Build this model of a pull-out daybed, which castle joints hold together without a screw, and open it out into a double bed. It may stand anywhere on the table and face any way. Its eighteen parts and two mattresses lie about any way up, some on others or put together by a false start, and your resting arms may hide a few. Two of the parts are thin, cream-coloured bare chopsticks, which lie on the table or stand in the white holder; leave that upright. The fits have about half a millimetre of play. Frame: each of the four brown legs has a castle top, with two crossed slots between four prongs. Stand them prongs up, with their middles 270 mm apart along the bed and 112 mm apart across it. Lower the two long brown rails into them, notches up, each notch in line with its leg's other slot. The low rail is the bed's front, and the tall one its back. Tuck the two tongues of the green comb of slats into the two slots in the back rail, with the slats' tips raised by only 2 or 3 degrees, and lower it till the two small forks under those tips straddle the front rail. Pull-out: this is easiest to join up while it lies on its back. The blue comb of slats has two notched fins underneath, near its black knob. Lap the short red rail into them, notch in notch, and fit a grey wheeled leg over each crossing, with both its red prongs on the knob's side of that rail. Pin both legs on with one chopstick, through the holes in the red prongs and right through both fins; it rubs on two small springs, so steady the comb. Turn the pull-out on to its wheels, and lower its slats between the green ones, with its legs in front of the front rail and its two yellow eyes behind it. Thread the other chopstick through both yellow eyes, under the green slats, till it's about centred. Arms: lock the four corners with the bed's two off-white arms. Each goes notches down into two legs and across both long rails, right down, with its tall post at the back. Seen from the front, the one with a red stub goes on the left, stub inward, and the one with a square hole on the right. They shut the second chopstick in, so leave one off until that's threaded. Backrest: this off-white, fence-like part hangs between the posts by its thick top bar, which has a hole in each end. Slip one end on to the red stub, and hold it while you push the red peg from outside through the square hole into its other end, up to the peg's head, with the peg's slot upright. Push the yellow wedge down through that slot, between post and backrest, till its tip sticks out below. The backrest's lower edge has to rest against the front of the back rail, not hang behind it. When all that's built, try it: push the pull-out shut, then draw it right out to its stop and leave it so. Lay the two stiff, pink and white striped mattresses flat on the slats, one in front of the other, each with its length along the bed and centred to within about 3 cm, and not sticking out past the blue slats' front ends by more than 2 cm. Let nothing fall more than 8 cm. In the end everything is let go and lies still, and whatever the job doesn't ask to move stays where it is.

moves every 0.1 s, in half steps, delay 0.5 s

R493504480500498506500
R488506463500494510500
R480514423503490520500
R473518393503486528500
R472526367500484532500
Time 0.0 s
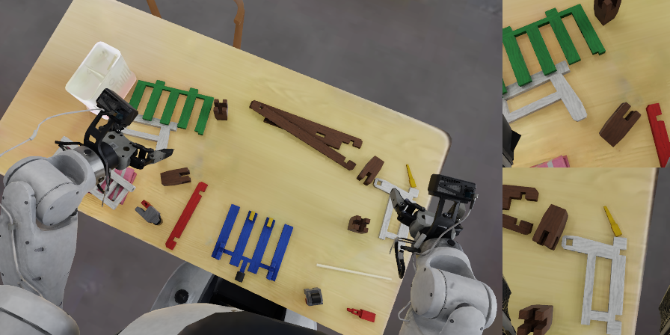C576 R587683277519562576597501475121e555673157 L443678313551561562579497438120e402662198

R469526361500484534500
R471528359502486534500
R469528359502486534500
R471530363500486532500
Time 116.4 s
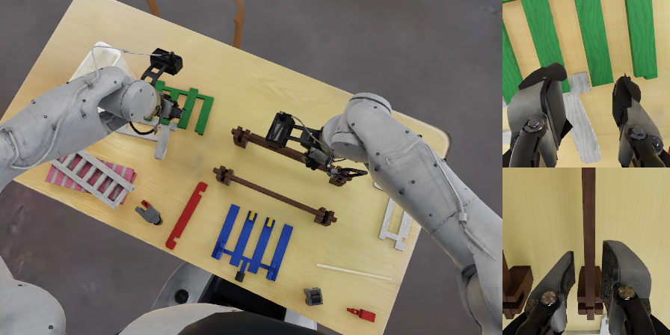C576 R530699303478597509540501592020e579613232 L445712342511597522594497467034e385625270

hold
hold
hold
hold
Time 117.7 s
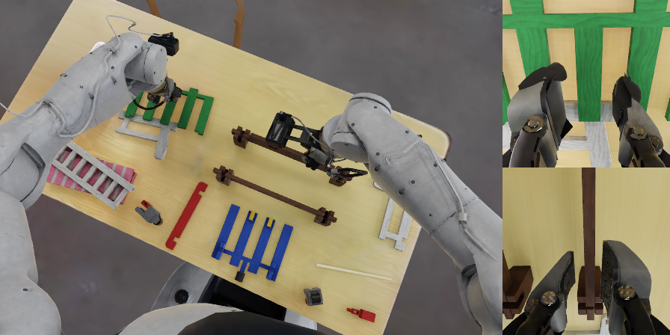C576 R530699303478597509540501592020e579613232 L442717350502599516597502477034e399630278

L498508500
L498504498
L498502498500500500466
L498502498500500500466
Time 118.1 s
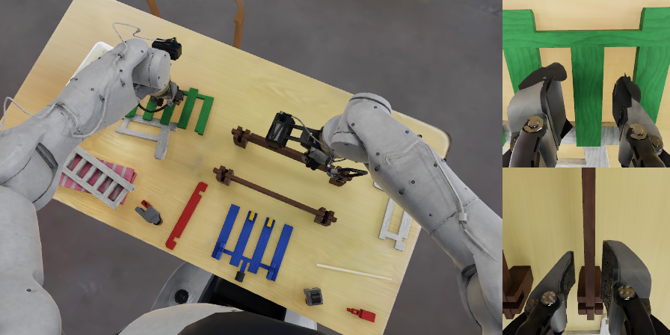C576 R530699303478597509540501592020e579613232 L442724351502599516597502478034e402632278

L498502498500500500477
L498502498500500502477
L498502498498500502477
L500496498
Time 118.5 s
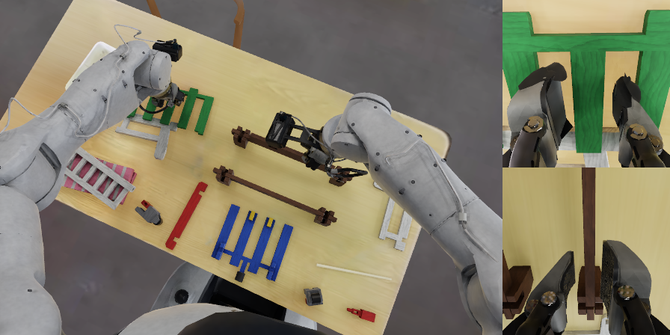C576 R530699303478597509540501592020e579613232 L442724351502599516597502478023e403633278

L502490498
L508472496
L516456493
L526444491
L531440488
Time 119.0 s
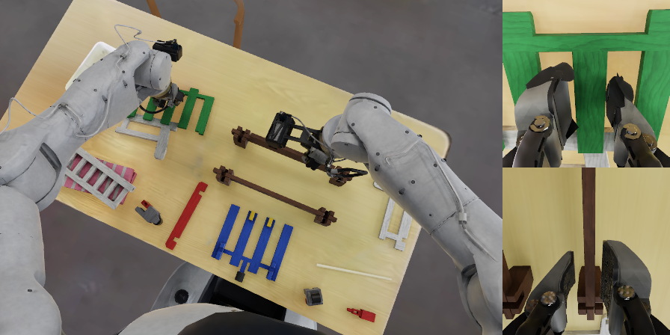C576 R530699303478597509540501592020e579613232 L442724351501599515597502478023e402632278

L528452493
L520466497
L508482498
L502492500
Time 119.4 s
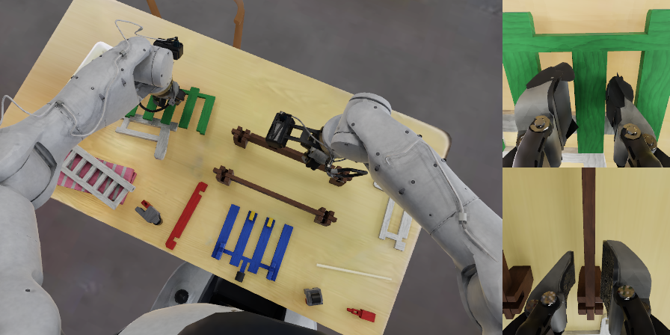C576 R530699303478597509540501592020e579613232 L444717349500599514598503478023e401630279

hold
hold
hold
R500492500
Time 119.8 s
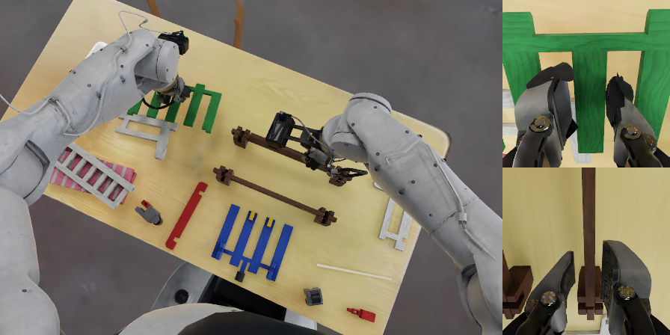C576 R530699303478597509540501592020e579613232 L449711348501599515597502477023e400628279

R500482500
R502466498500504506500
R506458496500508510500
R517470485499526524540
R523484473496540538540
R534504460494550550540
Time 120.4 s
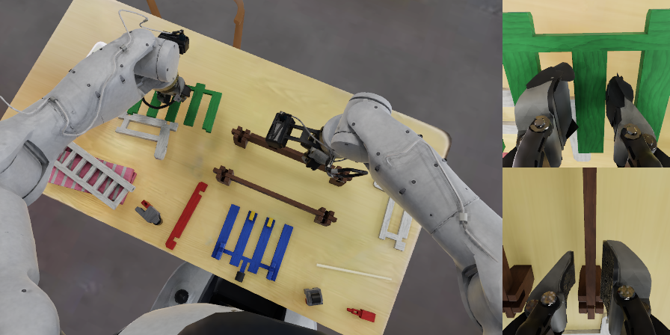C576 R530697303478597508540501592020e581612231 L448710348501599515597503477023e400628279

R536514454495556556540
R538520450493560558540
R538520450493560560540
R536520450493558560527
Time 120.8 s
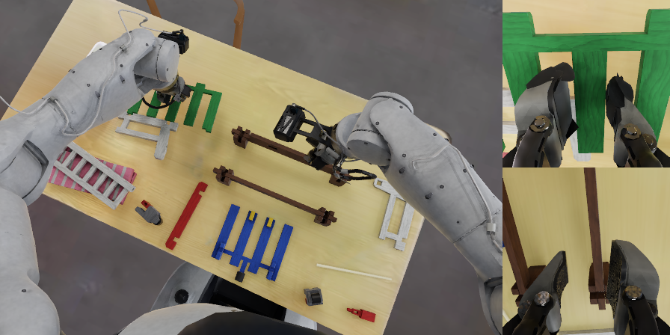C576 R532691301464592513554510583051e589612223 L448710348501599515597503478023e399628279

R538522448493558558514
R538522448493558558500
R538522448491560559500
R538524448491560559500
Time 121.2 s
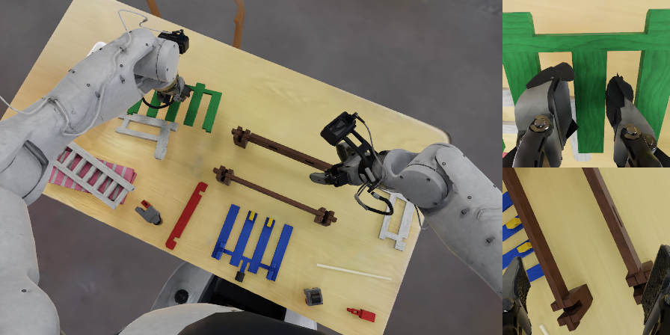C576 R539692293437571532573540555106e603620204 L448710348501599515597503478023e399628279

R535522446491558559500
R534524448491554557500
R532524450493552554500
R520522461494538540500
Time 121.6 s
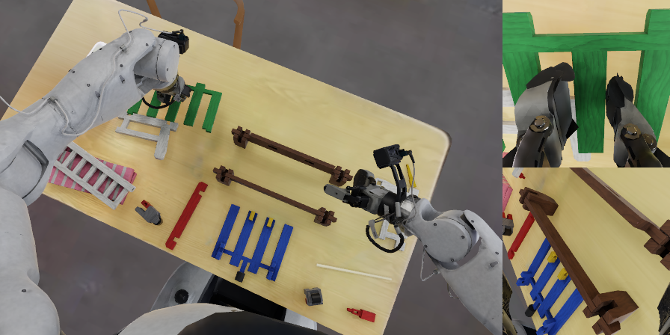C576 R547694285432544559565572522119e608626183 L448710348501599515597503478023e399628279

R511520469493524526500
R503508486497512512500
R500506492
R498502496
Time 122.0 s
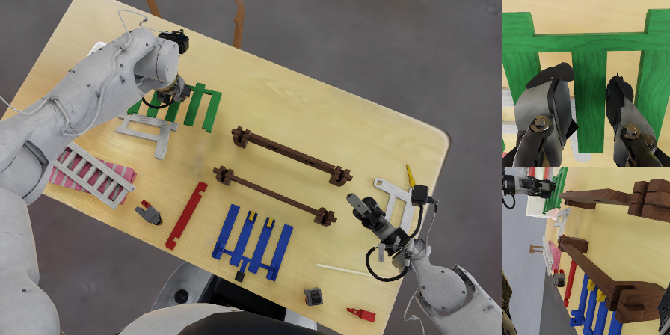C576 R555696277448520583534594499119e608630171 L448710348501599515597503478023e399628279

R500504496
R500504498
R500504498
R500504498
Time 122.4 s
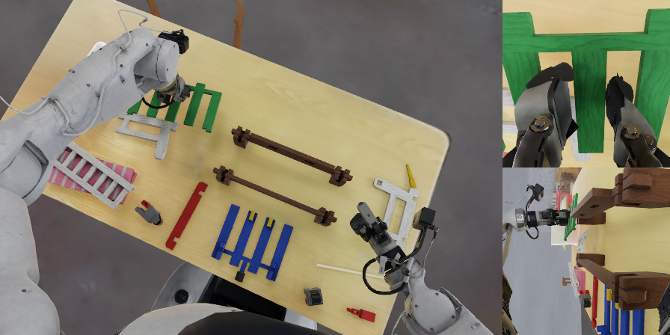C576 R556698274455517588523597493119e608631167 L448710348501599515597503478023e399628279

R500504498
R500504498
R498502498
R498502498
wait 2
L500488500
L500476500
L502454502
L502438504
L502446506
L502460504
L502482500
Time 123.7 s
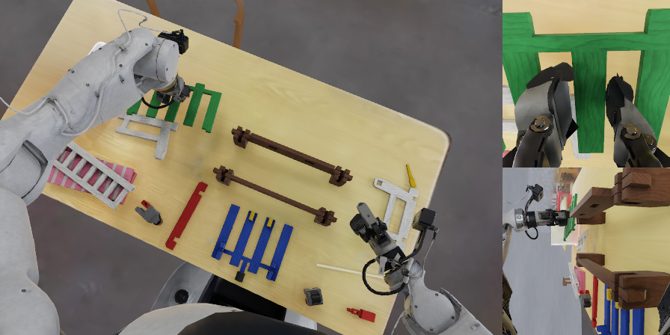C576 R556698273455517588523597493119e608631167 L448708347500599514597503478023e399627279

L502492502
hold
hold
L508498500502502498490e500500500
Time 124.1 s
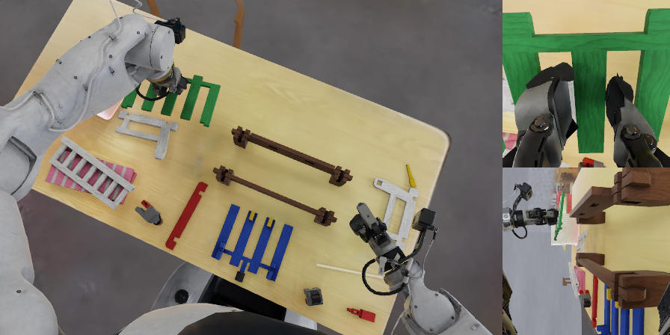C576 R556698273455517588523597493119e608631167 L448699347501599514597503478023e397624280

L532496496502504494490e504498504
L566494491501506488490e514496509
L601488483501510482490e525494515
L629482472501514478490e533490518
L644476463501516476490e539486522
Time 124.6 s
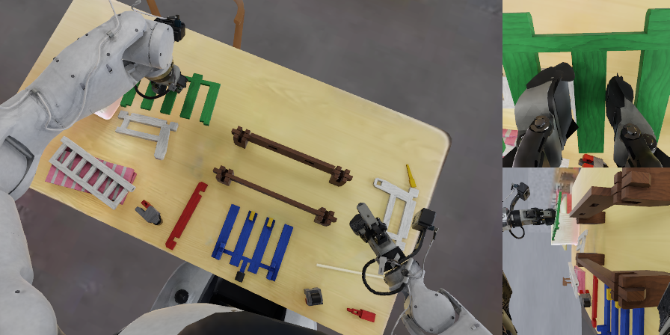C576 R556698273455517588523597493119e608631167 L449698348501599515597503477023e397623280

L656470451499516476490e545482526
L661466436499516478490e551476528
L661462424499516478490e555470527
L650462413497516482490e557464525
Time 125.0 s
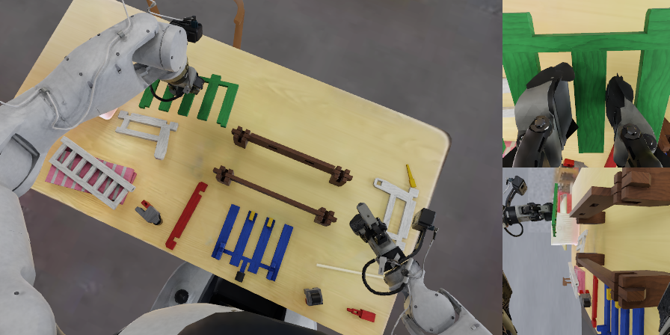C576 R556698273455517588523597493119e608631167 L467695344514598515596491472023e401621282

L632466406497514486490e559458523
L615472400498512490490e561452521
L591482400496510498490e563446517
L568490405498508504490e563442513
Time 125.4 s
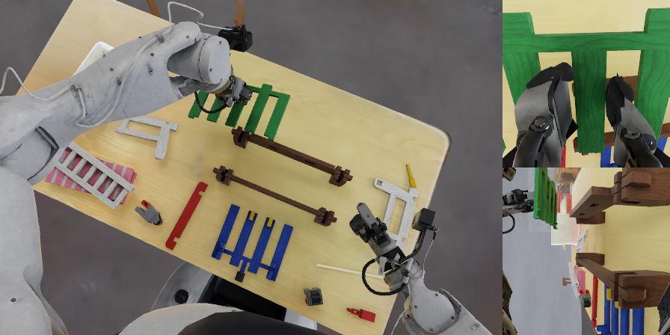C576 R556698273455517588523597493119e608631167 L499689332532594511589474463023e410617287

L542498414502506508490e558440507
L519506427505504514490e554438501
L499514440505502518490e554440497
L484516455509498520490e550440494
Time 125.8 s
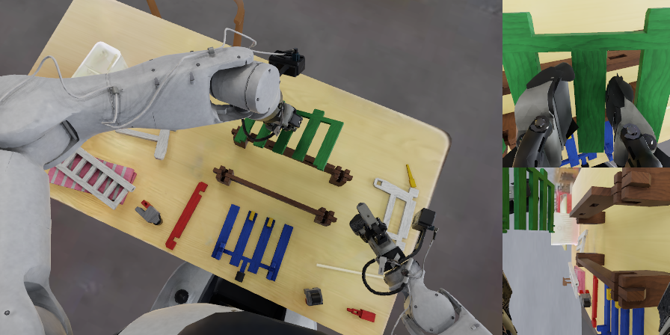C576 R556698273455517588523597493119e608631167 L523683312540592505584466459023e422608291

L469518469511496523490e546444490
L459518482511496523490e541448488
L456514494513496521490e533452486
L454512502513496519490e527458487
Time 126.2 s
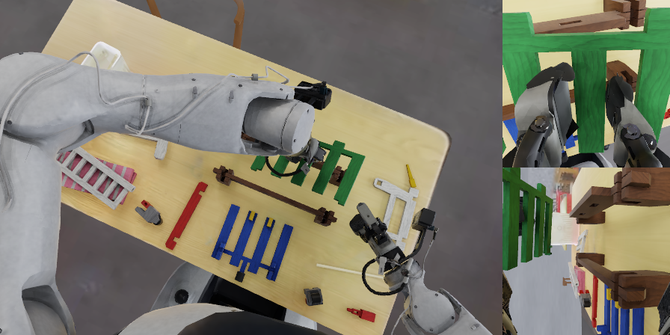C576 R556698273455517588523597493119e608631167 L529684296533594505586472457023e433597292

L460508504511496516490e521466489
L468504506509498512490e516476491
L482502505506498508490e510486494
L492502502e506494498
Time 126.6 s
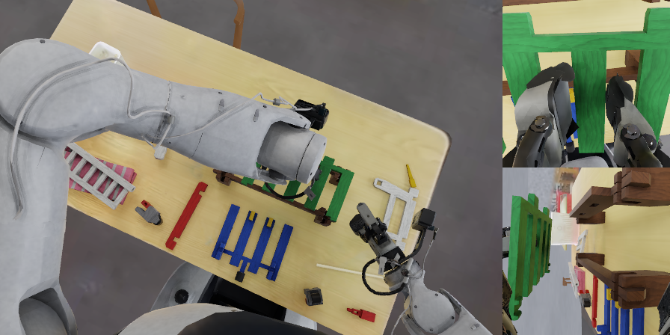C576 R556698273455517588523597493119e608631167 L521688292517598513591489460023e441587290

hold
hold
hold
hold
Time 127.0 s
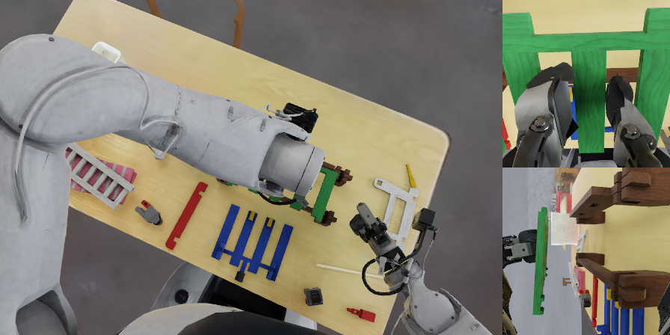C576 R556698273455517588523597493119e608631167 L515689292509598519592499461023e445582288

L502514500
L502528500498502500490
L500554500e532510494
L498570502e542516492
L496568506
L498560508
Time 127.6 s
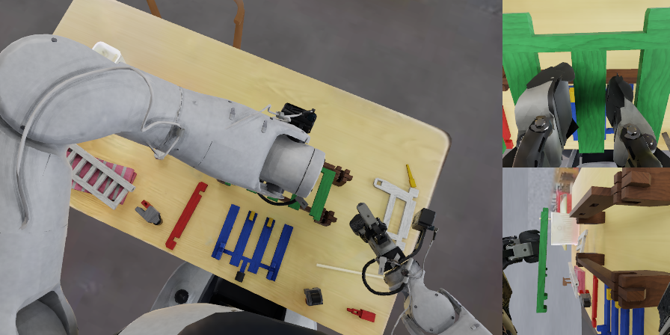C576 R556698273455517588523597493119e608631167 L515689292508598519592500461023e447582288

L500542504e528512493
L500526502e527498489
L500510506
L500502508
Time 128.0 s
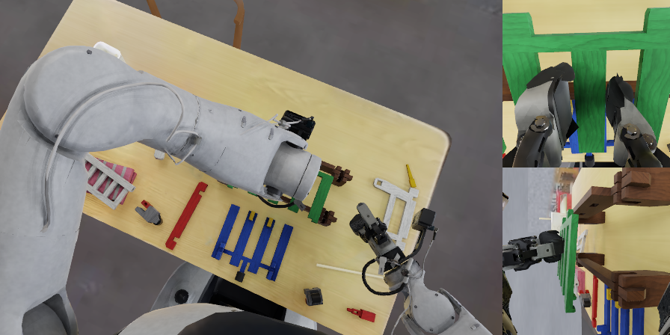C576 R556698273455517588523597493119e608631167 L515701292508598518592499461023e452584287

L500500504
hold
hold
L502500504
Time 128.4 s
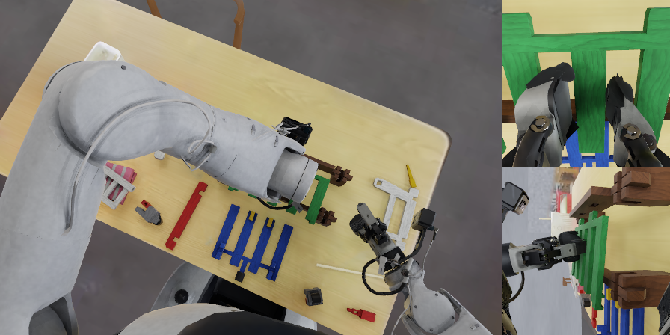C576 R556698273455517588523597493119e608631167 L515707292508598518592500461023e456587286

L502498506502500498490
L504498508
L502500508e512488493
L502500508e516486491
L502500510
L502500510
L504500508
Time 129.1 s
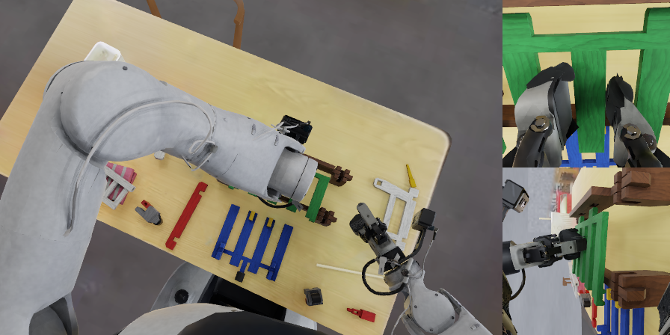C576 R556698273455517588523597493119e608631167 L515707293509598519592499461023e457586286

L502500506
L502500506
L502500504
Le508494496
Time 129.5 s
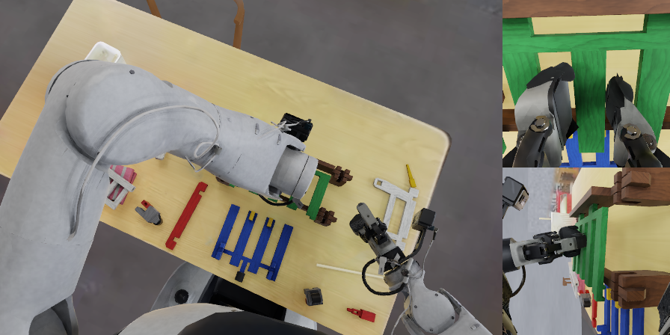C576 R556698273455517588523597493119e608631167 L516707295509598519592499461023e458585285

Le508494496
hold
hold
hold
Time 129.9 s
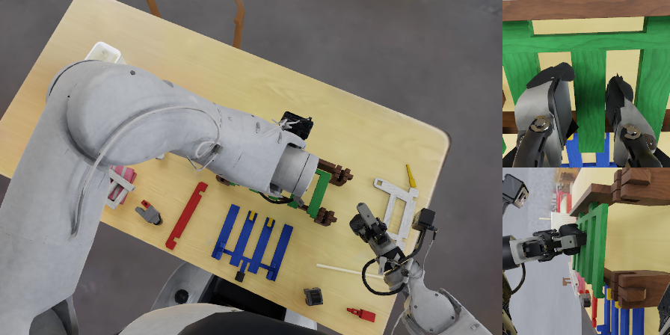C576 R556698273455517588523597493119e608631167 L516707296509598519592499461023e458585285

hold
L502500502
L502500504
L502502506
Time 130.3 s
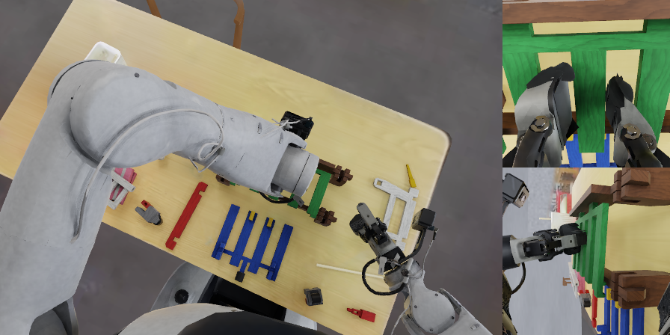C576 R556698273455517588523597493119e608631167 L516707296509598519592499461023e459585284

L502502506
L502502506500502500490
L502502504
L502502504
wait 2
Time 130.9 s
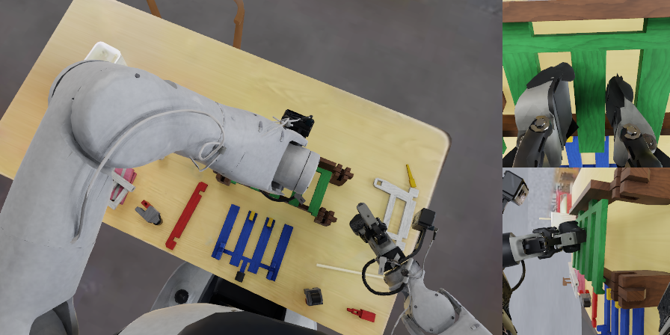C576 R556698273455517588523597493119e608631167 L517707297509598519592499461023e459585284

hold
hold
hold
hold
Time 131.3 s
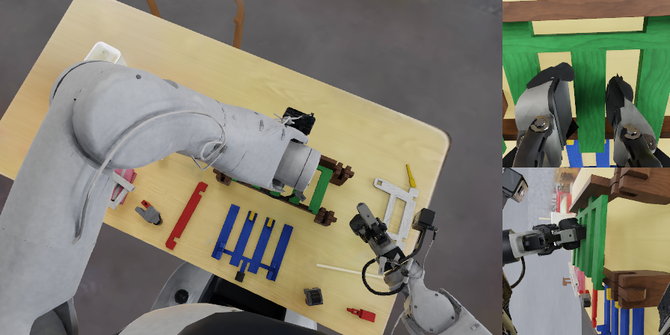C576 R556698273455517588523597493119e608631167 L517707298509598519592499460023e460585284

hold
hold
hold
hold
hold
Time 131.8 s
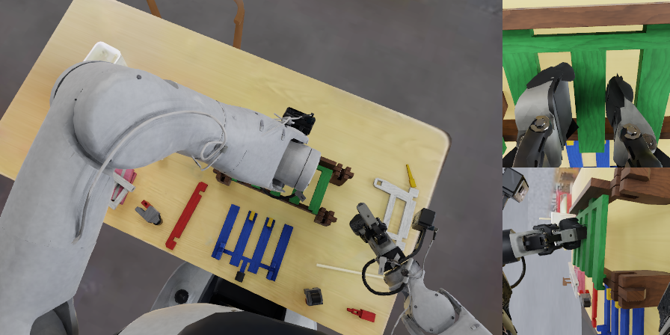C576 R556698273455517588523597493119e608631167 L517707298509598519592499460023e460585284

hold
L500500500502500498490
L500502500504500498490
L498502498
L498502496502500498490
L498502498504500498490
L498502496
L498504496502500500490
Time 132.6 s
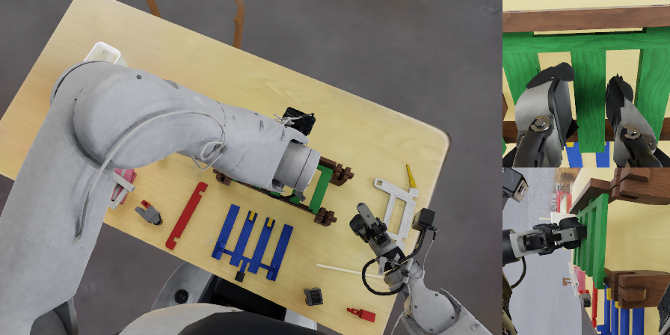C576 R556698273455517588523597493119e608631167 L517707298510597520592499460023e460585284

L498504496
L498502496
L498502496
L498502496
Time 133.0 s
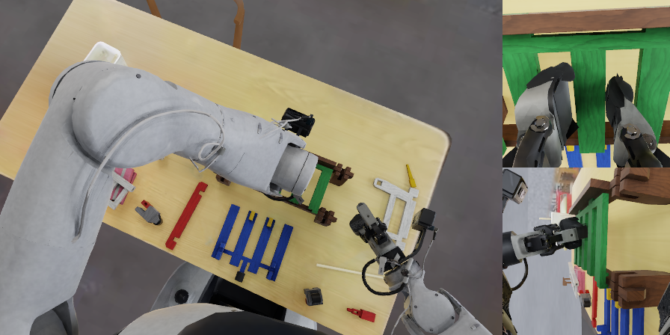C576 R556698273455517588523597493119e608631167 L517707298511597523591499459023e459585284

L498502496
L498502496
L498502496
L500502496
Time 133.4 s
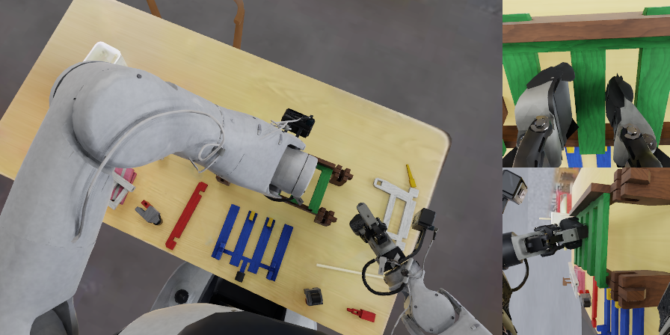C576 R556698273455517588523597493119e608631167 L517707298511597523591499460023e459585284

hold
hold
hold
L500500496
L500498496
L500498496496502500490
L500498496
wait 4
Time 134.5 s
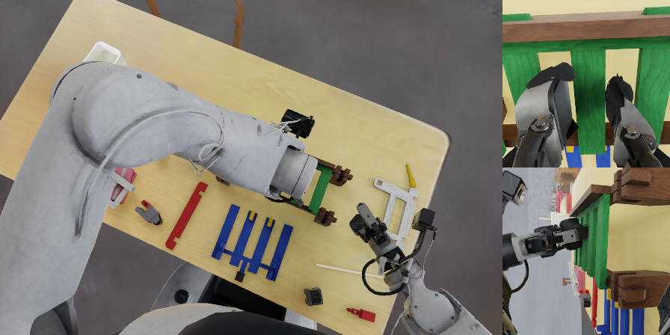C576 R556698273455517588523597493119e608631167 L517707297511597523591499459023e459585284

L502500500502500500490
hold
L500502500504500500490
hold
L500502500504500498490
hold
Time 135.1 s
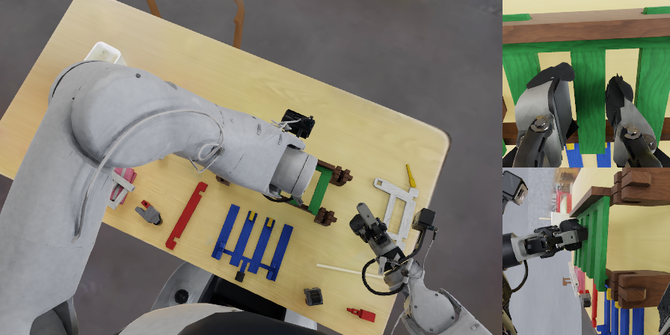C576 R556698273455517588523597493119e608631167 L517707297511597522591499459023e459585284

L500502500
hold
Le508496496
Le508496496
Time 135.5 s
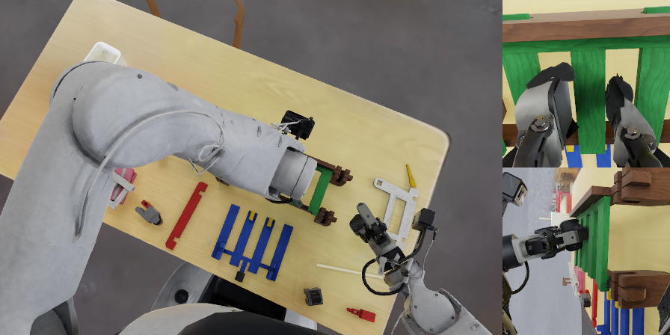C576 R556698273455517588523597493119e608631167 L517708297512596524591499459023e459585284

hold
hold
hold
L500500502502500500514
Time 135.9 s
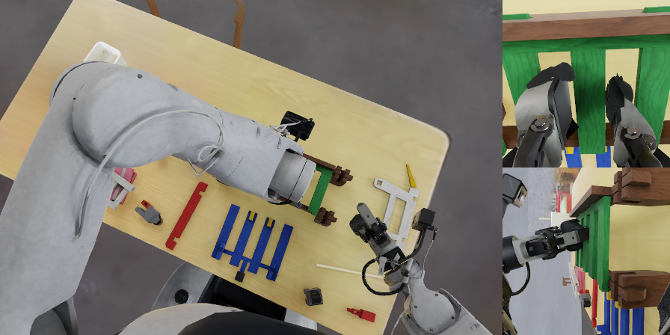C576 R556698273455517588523597493119e608631167 L517708297512596525591499459023e459585284

L500500502502500500511
L500500500502500500509
hold
hold
hold
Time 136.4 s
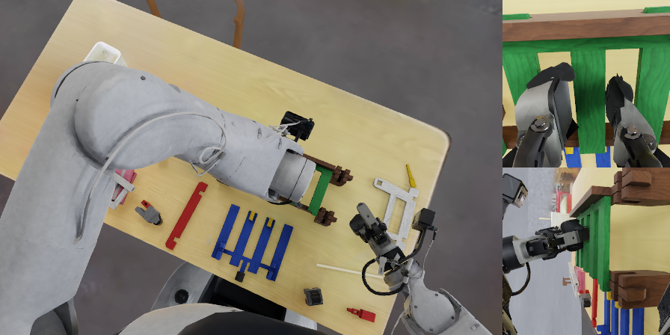C576 R556698273455517588523597493119e608631167 L517708297512596525591499459023e460585284

L498492500
L498484498
L498466494
L496450492
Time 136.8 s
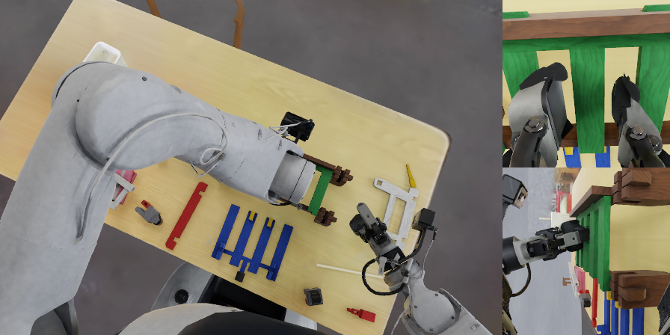C576 R556698273455517588523597493119e608631167 L517708297512596525591499459032e460584284

L498452494
L498460496
L500478498
L502490502e504486494
L500496504e506492494
